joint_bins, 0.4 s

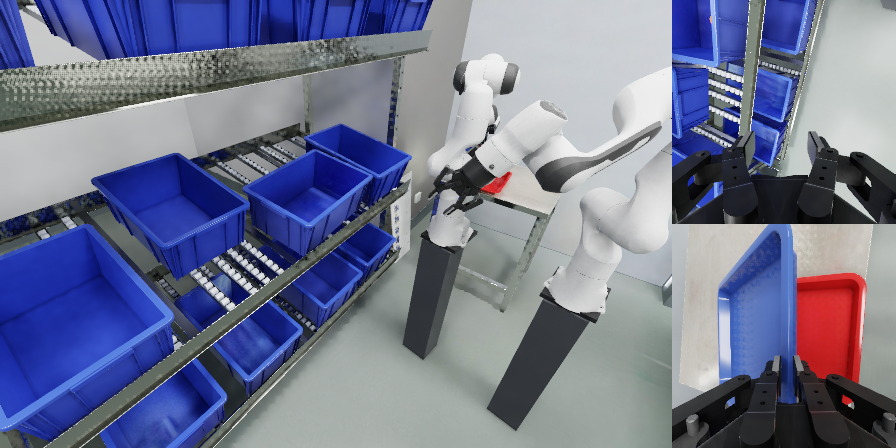R joints -154 4 -9 -131 -33 155 80, -586 -404 231, -44 12 -89, 89 18 -42, 11. L joints -45 -24 6 -139 -20 147 88, 400 -114 405, 27 -51 -82, -28 77 -58, 50. Camera 1141 234 850, -58 -60 -56, -72 70 0

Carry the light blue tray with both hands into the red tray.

167 143 84 111 104 158 158 0 128 128 128 128 128 128 128 150
